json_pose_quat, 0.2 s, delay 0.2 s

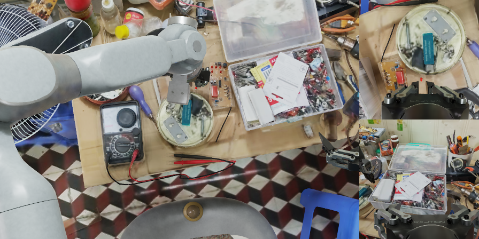R 296 -331 215, 77 21 -60, 26 -97 -1, 101. L 461 -40 65, 2 -14 -99, 26 96 -13, 15. Camera 168 34 1165, 19 -2 -98, -12 -99 0
{"right": {"position": [0.296, -0.331, 0.215], "rotation": [0.063, -0.887, -0.113, -0.442], "gripper": 0.101}, "left": {"position": [0.461, -0.040, 0.065], "rotation": [0.017, 0.128, 0.989, -0.066], "gripper": 0.015}}

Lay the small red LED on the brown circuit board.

{"left": {"position": [0.456, -0.041, 0.054], "rotation": [0.017, 0.127, 0.990, -0.066]}}
